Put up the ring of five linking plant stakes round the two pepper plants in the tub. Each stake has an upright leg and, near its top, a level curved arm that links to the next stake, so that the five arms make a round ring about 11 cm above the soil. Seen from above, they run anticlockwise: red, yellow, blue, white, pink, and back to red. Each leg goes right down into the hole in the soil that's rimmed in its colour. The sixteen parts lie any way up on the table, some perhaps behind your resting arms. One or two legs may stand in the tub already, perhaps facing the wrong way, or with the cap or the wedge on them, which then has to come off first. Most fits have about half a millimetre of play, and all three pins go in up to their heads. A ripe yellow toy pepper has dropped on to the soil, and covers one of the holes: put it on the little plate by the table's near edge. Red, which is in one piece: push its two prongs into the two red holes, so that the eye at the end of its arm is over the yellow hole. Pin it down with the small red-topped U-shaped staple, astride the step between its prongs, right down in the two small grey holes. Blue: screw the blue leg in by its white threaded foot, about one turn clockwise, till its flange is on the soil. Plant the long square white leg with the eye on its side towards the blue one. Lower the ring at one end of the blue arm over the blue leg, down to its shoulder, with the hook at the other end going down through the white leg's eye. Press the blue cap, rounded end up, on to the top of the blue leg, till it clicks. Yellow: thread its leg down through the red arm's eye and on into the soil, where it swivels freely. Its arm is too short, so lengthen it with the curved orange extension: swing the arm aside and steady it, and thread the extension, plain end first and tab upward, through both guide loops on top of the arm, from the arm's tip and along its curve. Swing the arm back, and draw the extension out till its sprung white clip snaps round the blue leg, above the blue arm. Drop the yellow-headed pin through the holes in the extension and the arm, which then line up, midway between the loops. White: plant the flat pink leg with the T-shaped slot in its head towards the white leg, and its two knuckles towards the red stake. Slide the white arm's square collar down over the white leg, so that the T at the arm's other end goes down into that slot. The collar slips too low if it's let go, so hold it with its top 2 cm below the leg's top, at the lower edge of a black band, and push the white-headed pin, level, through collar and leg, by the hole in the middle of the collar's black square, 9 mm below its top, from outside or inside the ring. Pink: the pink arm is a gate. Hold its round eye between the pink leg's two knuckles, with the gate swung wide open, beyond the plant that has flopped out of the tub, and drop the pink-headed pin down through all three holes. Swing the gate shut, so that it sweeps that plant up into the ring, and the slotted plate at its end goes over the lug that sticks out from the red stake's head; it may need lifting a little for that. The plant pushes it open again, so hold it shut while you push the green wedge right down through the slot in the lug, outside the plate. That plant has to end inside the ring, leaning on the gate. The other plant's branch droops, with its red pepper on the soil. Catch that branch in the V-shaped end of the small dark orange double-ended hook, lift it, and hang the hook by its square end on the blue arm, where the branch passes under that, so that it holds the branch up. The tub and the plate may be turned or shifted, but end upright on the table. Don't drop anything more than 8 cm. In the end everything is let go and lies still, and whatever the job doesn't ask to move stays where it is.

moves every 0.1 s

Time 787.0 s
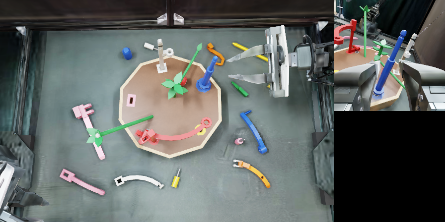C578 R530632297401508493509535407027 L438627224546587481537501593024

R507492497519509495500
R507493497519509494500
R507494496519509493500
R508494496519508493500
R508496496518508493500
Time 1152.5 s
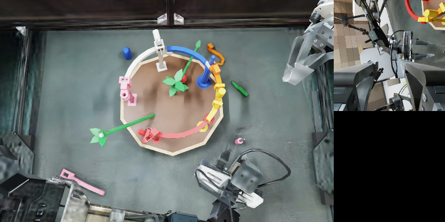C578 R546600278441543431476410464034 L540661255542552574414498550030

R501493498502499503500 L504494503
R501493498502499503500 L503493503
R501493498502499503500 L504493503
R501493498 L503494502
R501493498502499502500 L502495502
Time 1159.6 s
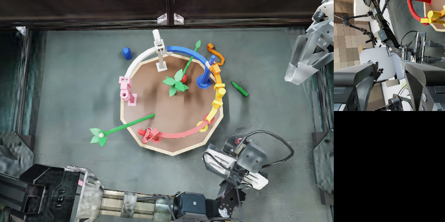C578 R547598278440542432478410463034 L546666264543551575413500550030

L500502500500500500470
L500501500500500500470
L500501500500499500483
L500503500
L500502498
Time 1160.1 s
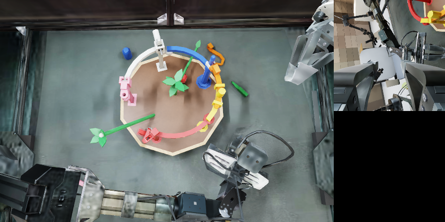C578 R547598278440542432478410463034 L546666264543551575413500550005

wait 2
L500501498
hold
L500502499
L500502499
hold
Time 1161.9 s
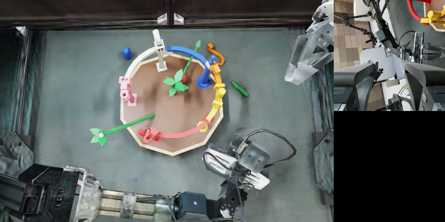C578 R547598278440542432478410463034 L545663264541552575413498549005

L499451495502501499496
L499453494507504503496
L499460494512505507496
L500464493515506508496
L500468494517506509496
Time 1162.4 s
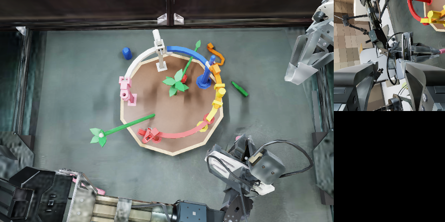C578 R547598278440542432478410463034 L544651263540546580418480553005

L500472495518506510496
L499477495518506511496
L499481495518506512496
L499482495518506512496
L499482494518507512496
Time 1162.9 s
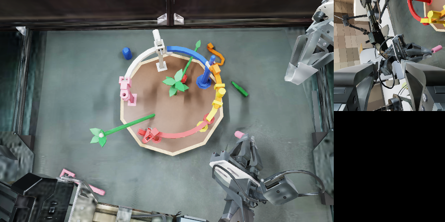C578 R547598278440542432478410463034 L543643262540532586430450551005

L498482494518507511496
L498483494518506512496
L497480495518506512496
L497479495518506511496
L497479495518507511496
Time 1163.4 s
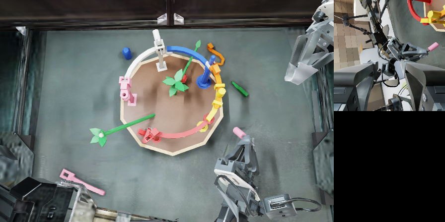C578 R547598278440542432478410463034 L542640261543518589450423540005

L497473493517507511496
L497470492517507510496
L496469493517506510496
L496470493517507510496
L496470492517507510496
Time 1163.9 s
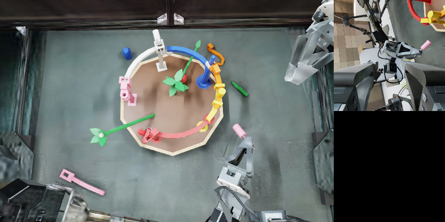C578 R547598278440542432478410463034 L541634260549505587472406521005

L496470493517507510496
R495505494 L496470492517507510496
R489509487 L495469492517507510496
R484513481 L494468491517507510496
R483514478 L494467490516507510496
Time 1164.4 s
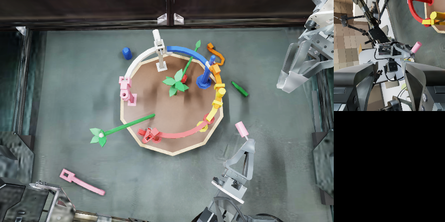C578 R543600274440543432478410462034 L539627258557494582494400497005

R485513480 L493468490515507510496
R487511482 L493470491513506508496
R489510486 L494473492511505506496
R494508491 L495479494506503502496
R496507492 L496481494504503501496
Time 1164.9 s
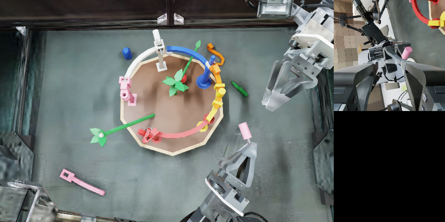C578 R538604268440543432479410462034 L538620256564489576507402481005

R496506492 L495482494503503501496
R495506492 L495480495504503500496
R495506491 L495481494504502500496
R495506491 L495482495503502501496
R496506491 L495482495503502501496
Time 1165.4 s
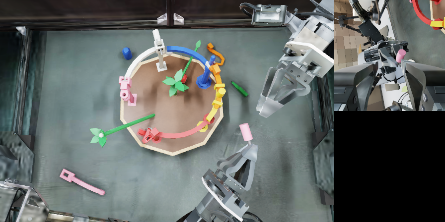C578 R535605266440543432479410462034 L537617254566488574511404475005

R497505493 L496484495
R499504496 L496487496
R501503497 L497489497
R501502498 L497489496
R501502497 L497489497
R501503497 L497489497
R501503498 L497489497
R501502497 L497489497
R501502497 L497489497
R501503498 L497490497
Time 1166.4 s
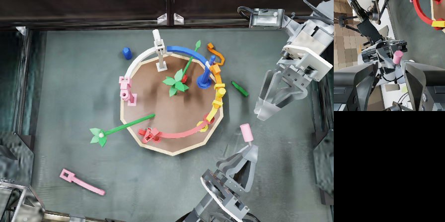C578 R535606265440543432479410462034 L537616254567488573512404473005

R501503498 L497489497
R501503498 L498492498
R501503498 L498493498
R501503498 L498494499
R501503497 L498494499
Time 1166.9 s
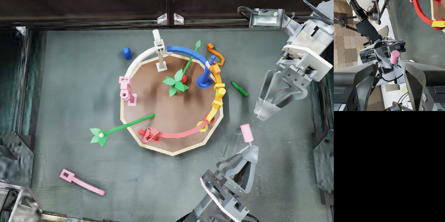C578 R535606265440543432479410462034 L537614254567487573511404473005

R501503498 L498495499
R501503498 L499497499
R501503498
R501503498
R501503498
R500502498
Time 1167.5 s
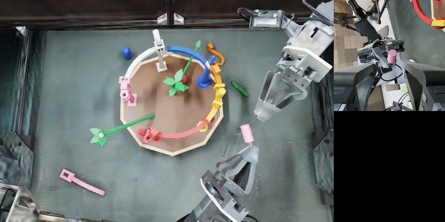C578 R535606265440542432479410462034 L536613253567487573510404473005

hold
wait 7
R499502498
R497502496499500500500
R496503497
R496503496
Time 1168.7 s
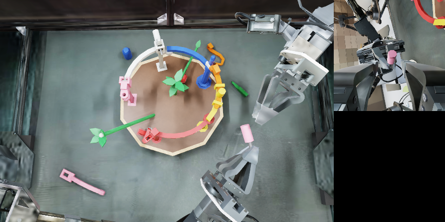C578 R534607263440542432479409463034 L536613253567487573510404473005

R496504496499500499500
R497504497
R496503496
R495504496498501499500
R496504496
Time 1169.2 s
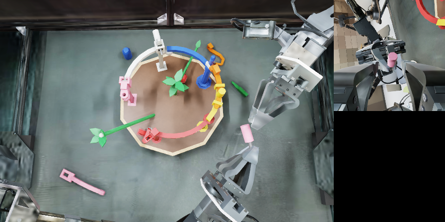C578 R533608261440541431479409464034 L536613253567487573510404473005

R496505497
R496505496
R496504497
R496504496498501499500
R495505496497501499500
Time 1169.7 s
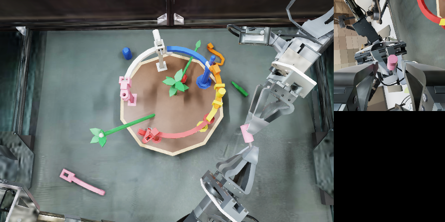C578 R531609260440541431478409465034 L536613253567487573510404473005

R496505497
R496505497
R495506497
R496505497
R497504499
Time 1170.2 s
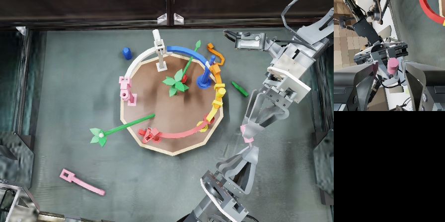C578 R529610258440540431478408466034 L536613253567487573510404473005

R499504500
R499503501
R500504501
R500503501
R499503501
R499502501
R499502501
R500503501
R499502501
R500503501
R500503501
R499502501
R500502501
R499502501
R499503502
R499502501
R500502501
R499502501
R499502501
R500502501
R500503501
R499502501
R499502501
R500502501
R500502501
R499502501
R499502501
R500502501
R499502502
R499502501
R499502501
R499502501
R500503501
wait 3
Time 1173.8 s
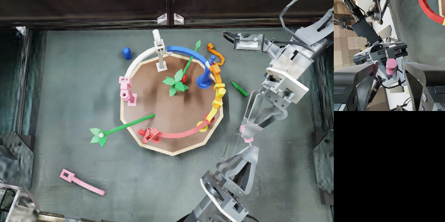C578 R529611258440540431478408467034 L536613253567487573510404473005

R500501501499501499466
R500501501499501499466
R500501500499500499479
R500500500499500500486
R500499501500500500486
R500499500500500500486
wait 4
L500501500500500500516
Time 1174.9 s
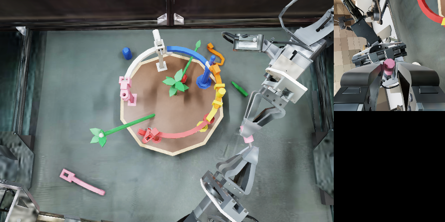C578 R529611258440540431477408467014 L536613253567487573510404473006

L500501499500500500516
L500501500500500500512
hold
hold
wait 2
L495502494
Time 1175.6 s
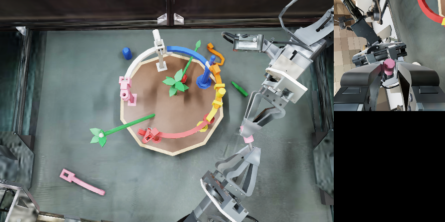C578 R529611258440540431477408467014 L536613253567487573510404473019

L490503489
L487502486
L487499485
L489498487
L492497493
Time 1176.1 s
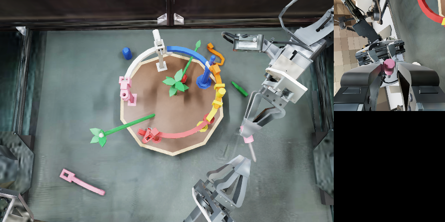C578 R529611258440540431477408467014 L532615248568487573510404473019

L493496495
L493496495
L493497493
L493497493
L493497492
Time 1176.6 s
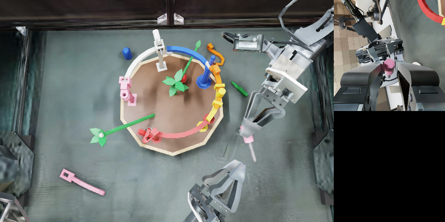C578 R529611258440540431477408467014 L530616246567487573510404473019

L494497494
L496496497
L498497499
L498496500
L498495499
L498496500
L498497500
L498496499
L498496500
L498496500
L499497500
L499496500
L499497500
L499497500
L499497499
L499498499
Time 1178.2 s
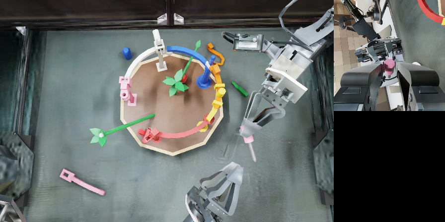C578 R529611258440540431477408467014 L529615245567487573510404473019

L499498499
L499498499
hold
L500498499
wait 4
L491491498499500501500
L483483496498499501500
L477488496493496505500
L475499495489494510500
L474509496485492512500
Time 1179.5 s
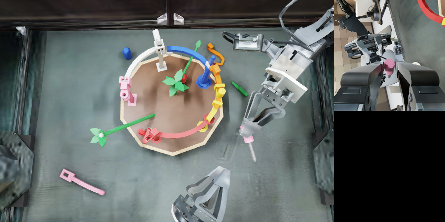C578 R529611258440540431477408467014 L521611244564498577517403483019

L473514496484491513500
L472517496483491513500
L473516495483491513500
L472517495483491512500
L472518495483491512500
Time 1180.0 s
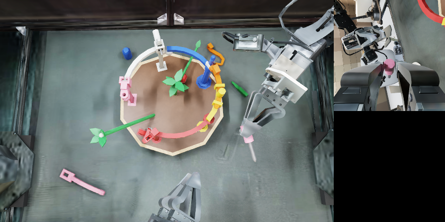C578 R529611258440540431477408467014 L508618242550529582536407511019

L471519493483491512511
L470520493483491512511
L469523492483491513507
L468524493483491513500
L467525493483491513500
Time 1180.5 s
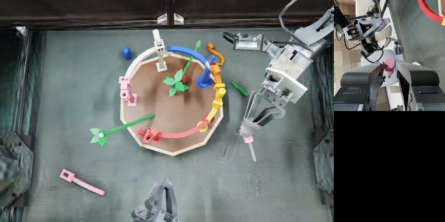C578 R529611258440540431477408467014 L494627239530558576548422540030

L466528493484491513500
L477521496490495509500
L477522497489495510500
L473525497487493511500
L469528497484491513500
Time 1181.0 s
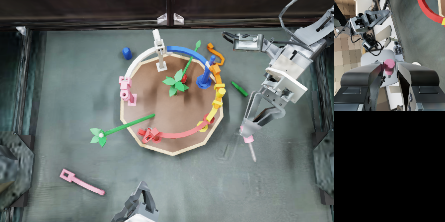C578 R529611258440540431477408467014 L481635235514576564552440560030

L467529498484490514500
L468529498484490515500
L468530498484491515500
L469529498483491514500
L469529497483490514500
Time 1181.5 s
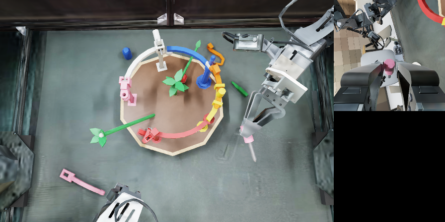C578 R529611258440540431477408467014 L467645232490590543551467579030

L470529497483490514500
L471530497483491514500
L472531498484491513500
L475529498486492511500
L479525499489494509500
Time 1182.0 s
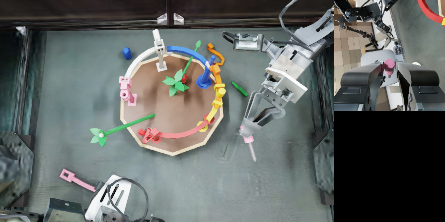C578 R529611258440540431477408467014 L455655230470593520543494590030

L483522499493497506500
L487520501496498504500
L489518502498499502500
L491516502
L493514502
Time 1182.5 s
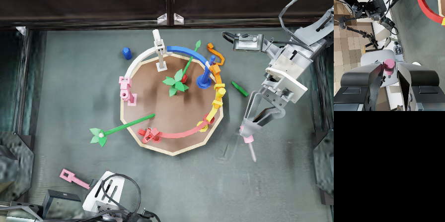C578 R529611258440540431477408467014 L450661230468593515541499591030

L493514502
L493513501
L493513501
L494512501
L495510500
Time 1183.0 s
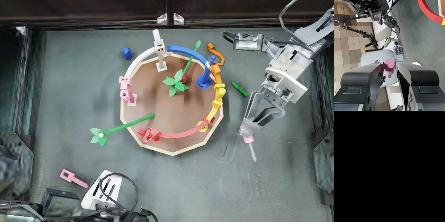C578 R529611258440540431477408467014 L449664231468594515542499591030

L496508500
L497506501
L497506500
L497506500
L497506500
L497506501
L497506501
L498506500
L498505500
L498505500
L498505500
L498505500
L498505501
L498505501
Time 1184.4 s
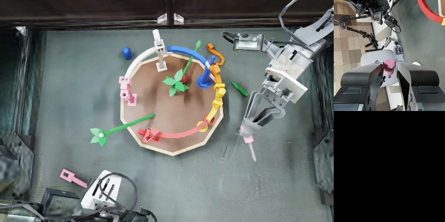C578 R529611258440540431477408467014 L448664230468594515541500591030

L499504501
L499504501
L499504501
L499503501
L499502501
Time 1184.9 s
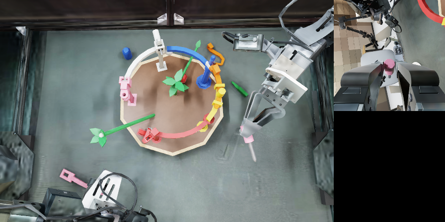C578 R529611258440540431477408467014 L448665231467593515541500591030

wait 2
L499504501
L498506501
L497508502
L497508501
L498508501
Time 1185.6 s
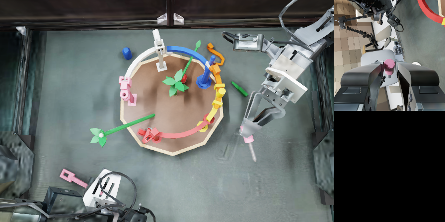C578 R529611258440540431477408467014 L447668231467593515541500591030

L497508501
L497508502
L497507502
L497507502
L498506501
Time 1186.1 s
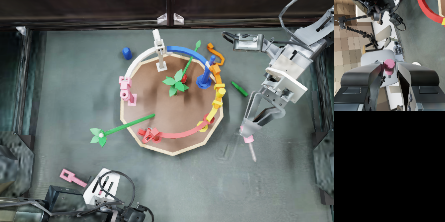C578 R529611258440540431477408467014 L446671231467593514541501591030

L498506501
L498506501
L497506501
L498505501
L498505502
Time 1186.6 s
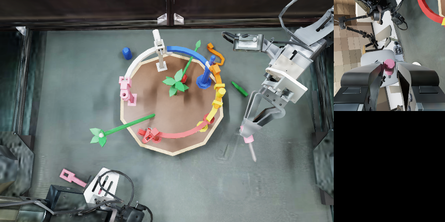C578 R529611258440540431477408467014 L445673232467593514541501591030

L498505501
L498504502
L499502501
hold
hold
hold
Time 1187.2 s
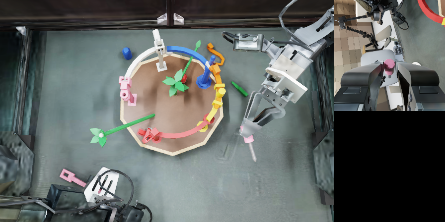C578 R529611258440540431477408467014 L445674232467593514541501591030

L500500501500500501470
L499500500500500501470
L500500500500500500483
L500500499500500500492
L501500499500500500492
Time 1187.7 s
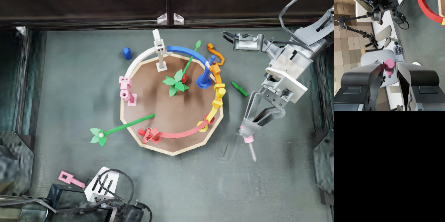C578 R529611258440540431477408467013 L444675232466593514541501591009

L500500500500500500492
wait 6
L502491499
L503483498
L505476497
L507472496
L505466496
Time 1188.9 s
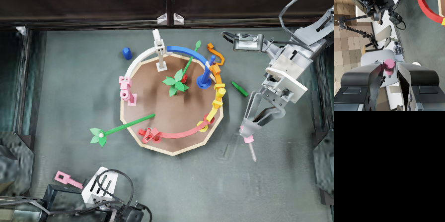C578 R529611258440540431477408467013 L444668232464592515541501591009

L502460496
L496452495495498497492
L491447495491495496492
L487448494486491495492
L484451495483489494492
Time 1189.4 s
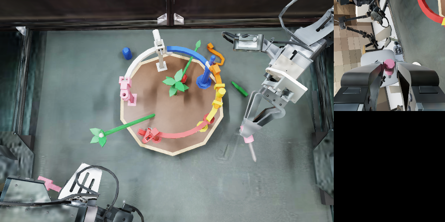C578 R529611258440540431477408467013 L441649231467594502534510593009

L482457496481488494492
L480462497481488495492
L482468501481488495492
L484472504481489495492
L487478509481488495492
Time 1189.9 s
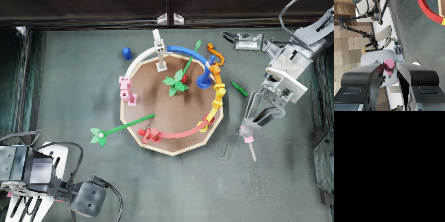C578 R529611258440540431477408467013 L433634231478593471519534592009

L489481513481488496492
L492485518481488496492
L494487521481488496492
L496489525481488495492
L498491528481488495492
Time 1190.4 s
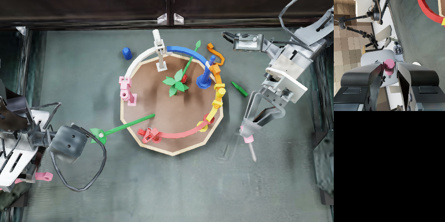C578 R529611258440540431477408467013 L430627241492583444507556582009

L500494532481488495492
L502497535480488496492
L504499535480488496492
L506498536480488495492
L509499534481488494492
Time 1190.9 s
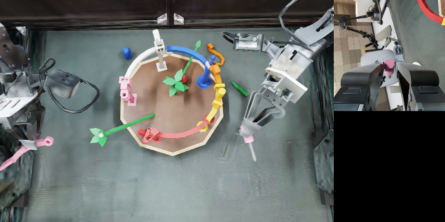C578 R529611258440540431477408467013 L430627257509563423497577563009

L511500532481488494492
L513501528481488494492
L514502525481488493492
L515504521482489493492
L517505519482489493492
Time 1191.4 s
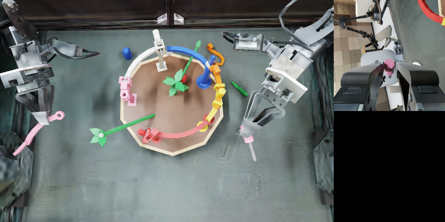C578 R529611258440540431477408467013 L435629268528539412492592539009

L521507514482488493492
L523509510481488493492
L526511507482488493492
L528512505481488493492
L532510504483488494492
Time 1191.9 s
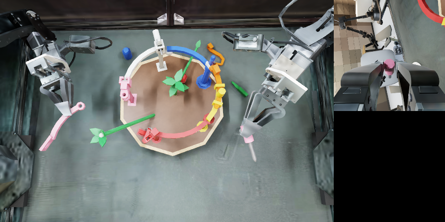C578 R529611258440540431477408467013 L445635272546512412495599511009

L532508504486490495492
L530506502489493496492
L521503500493496497492
L518500501497498497492
L517499502
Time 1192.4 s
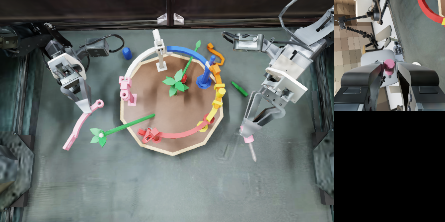C578 R529611258440540431477408467013 L454638274554500416498600499009

L517498501
L515498500
L512498500
L511497500
L511497501
